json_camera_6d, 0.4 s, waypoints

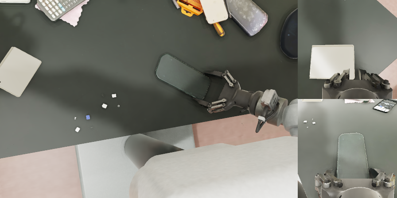R 160 -41 901, -76 -29 59, 45 -88 14, 89. L -417 -39 782, 11 22 97, -49 86 -14, 25. Camera 859, 20 -5 -98
{"right": {"position": [0.160, -0.041, 0.901], "rotation": [-0.477, -0.369, -0.798, 0.447, -0.884, 0.141], "gripper": 0.089}, "left": {"position": [-0.417, -0.039, 0.782], "rotation": [0.867, 0.455, -0.203, -0.486, 0.862, -0.145], "gripper": 0.025}}

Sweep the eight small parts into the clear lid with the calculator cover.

{"right": {"position": [0.160, -0.041, 0.901], "rotation": [-0.477, -0.368, -0.798, 0.445, -0.884, 0.142], "gripper": 0.039}, "left": {"position": [-0.417, -0.039, 0.782], "rotation": [0.867, 0.454, -0.204, -0.485, 0.862, -0.145], "gripper": 0.000}}
